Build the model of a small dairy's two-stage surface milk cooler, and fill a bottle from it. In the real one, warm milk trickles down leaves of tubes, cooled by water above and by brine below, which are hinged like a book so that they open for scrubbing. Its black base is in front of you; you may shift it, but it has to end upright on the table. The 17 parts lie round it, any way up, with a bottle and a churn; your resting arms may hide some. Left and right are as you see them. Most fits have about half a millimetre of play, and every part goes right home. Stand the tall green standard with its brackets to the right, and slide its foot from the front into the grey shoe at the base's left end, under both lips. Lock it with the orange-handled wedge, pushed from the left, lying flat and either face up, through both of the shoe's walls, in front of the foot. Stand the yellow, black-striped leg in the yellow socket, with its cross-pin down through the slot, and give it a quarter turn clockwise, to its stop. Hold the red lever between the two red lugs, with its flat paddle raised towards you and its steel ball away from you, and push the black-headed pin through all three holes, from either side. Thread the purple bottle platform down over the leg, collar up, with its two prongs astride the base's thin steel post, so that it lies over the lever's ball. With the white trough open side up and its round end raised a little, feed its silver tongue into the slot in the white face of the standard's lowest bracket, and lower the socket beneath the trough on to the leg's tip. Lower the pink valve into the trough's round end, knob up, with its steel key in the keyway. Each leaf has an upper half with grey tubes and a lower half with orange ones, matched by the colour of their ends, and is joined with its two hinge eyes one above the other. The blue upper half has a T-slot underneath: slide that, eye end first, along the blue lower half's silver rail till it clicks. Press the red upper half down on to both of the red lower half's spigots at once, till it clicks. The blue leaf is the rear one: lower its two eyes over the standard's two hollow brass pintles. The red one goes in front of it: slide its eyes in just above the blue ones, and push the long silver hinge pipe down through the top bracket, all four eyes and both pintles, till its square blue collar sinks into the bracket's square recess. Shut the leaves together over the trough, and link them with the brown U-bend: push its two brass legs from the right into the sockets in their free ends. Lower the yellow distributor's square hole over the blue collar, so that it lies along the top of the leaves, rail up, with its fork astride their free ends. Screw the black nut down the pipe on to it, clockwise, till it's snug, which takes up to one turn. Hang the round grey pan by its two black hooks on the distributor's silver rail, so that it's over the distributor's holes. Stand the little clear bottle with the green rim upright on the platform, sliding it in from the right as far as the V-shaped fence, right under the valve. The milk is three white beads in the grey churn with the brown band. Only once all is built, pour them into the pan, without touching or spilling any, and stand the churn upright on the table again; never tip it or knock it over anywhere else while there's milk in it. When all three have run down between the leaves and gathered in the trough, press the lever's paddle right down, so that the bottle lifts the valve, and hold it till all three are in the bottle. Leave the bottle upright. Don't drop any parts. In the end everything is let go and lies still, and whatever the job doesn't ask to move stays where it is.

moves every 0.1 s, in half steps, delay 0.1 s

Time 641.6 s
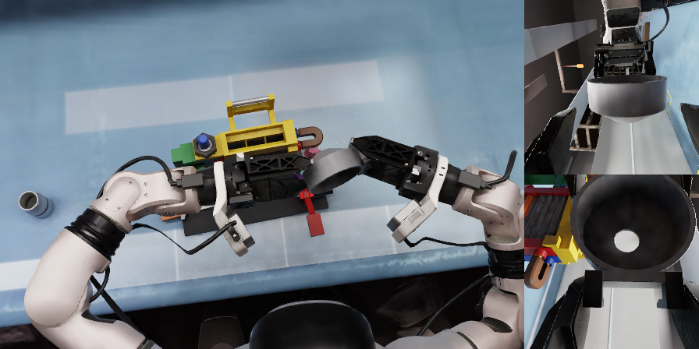C574 R529654303406503535498400502051e586674252 L516654294599495516506600497081e441651256

L528500503
L524502503
L520504502
L516504500
L514504500
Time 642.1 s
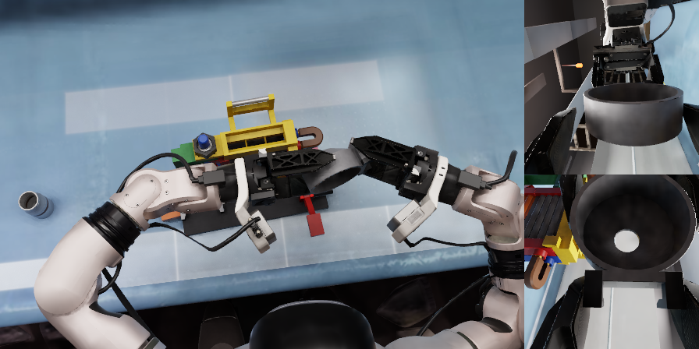C574 R529654303406503535498400502051e587674252 L522653295598495517505600497081e444651259

L516504500
L518504502
L514504502
L506504501
L502504498
